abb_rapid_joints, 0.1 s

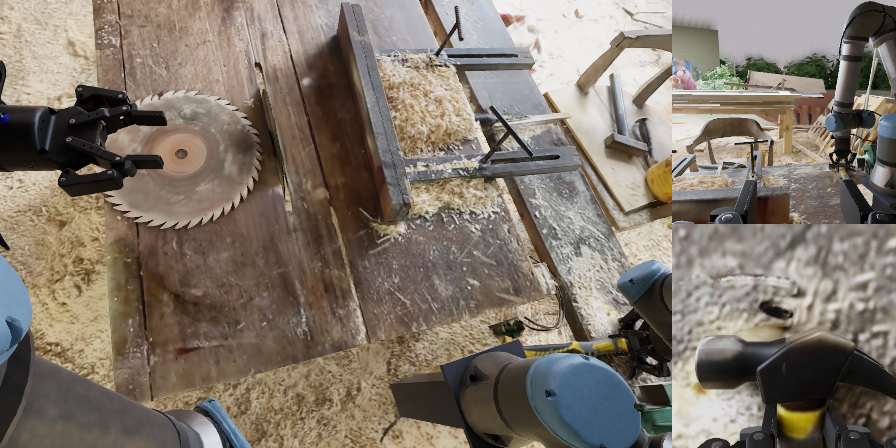R joints -160 -114 -145 -12 91 33, -5 -667 -92, -1 0 -100, -97 23 1, 33. L joints -63 -109 -99 -149 38 -182, 441 138 284, -21 -98 1, -98 21 0, 58. Camera 126 71 724, 33 -24 -91, -29 -95 14
T_ROB_R: MoveAbsJ [-160.1,-114.0,-145.1,-11.9,91.3,33.3], vmax, fine, tool0;
T_ROB_R: g_MoveTo 33.2;
T_ROB_L: MoveAbsJ [-63.1,-109.3,-99.5,-149.4,37.9,-181.6], vmax, fine, tool0;
T_ROB_L: g_MoveTo 58.0;

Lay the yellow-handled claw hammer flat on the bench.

T_ROB_R: MoveAbsJ [-160.3,-113.4,-145.1,-12.4,91.6,33.1], vmax, fine, tool0;
T_ROB_R: g_MoveTo 0.1;
T_ROB_L: MoveAbsJ [-64.1,-108.0,-100.9,-149.1,37.0,-181.7], vmax, fine, tool0;
T_ROB_L: g_MoveTo 57.5;
